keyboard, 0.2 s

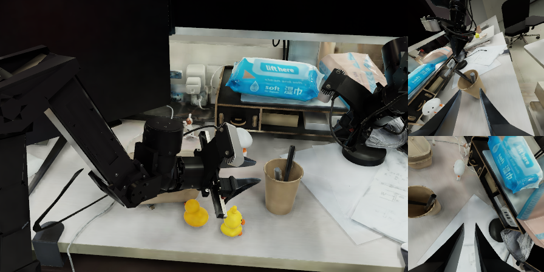R 265 463 718, -40 75 52, 54 -27 80, 16. L 85 487 615, 94 21 28, 18 39 -90, 34. Camera 610, 0 55 83, 100 0 0

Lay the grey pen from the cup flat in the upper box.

R> a1 j1 x1 L> d3 f2 s3 i1 e1 x1
